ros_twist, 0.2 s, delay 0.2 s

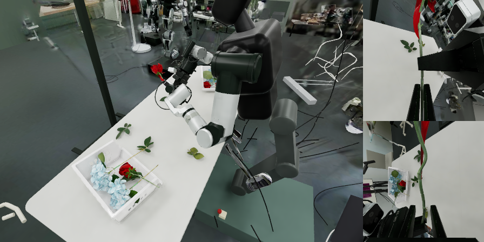R 368 7 287, 28 58 -77, -3 -79 -61, 28. L 322 28 270, 39 -79 -48, -38 -61 70, 5. Camera -157 845 880, 38 -65 -66, -87 -50 -1

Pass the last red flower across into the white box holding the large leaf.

right_twist: {linear: {x: -0.055, y: -0.100, z: 0.180}, angular: {x: 0.00, y: 0.01, z: 0.00}}
right_gripper: {position: 0.031}
left_twist: {linear: {x: 0.000, y: 0.000, z: 0.000}, angular: {x: 0.00, y: 0.00, z: 0.00}}
left_gripper: {position: 0.000}
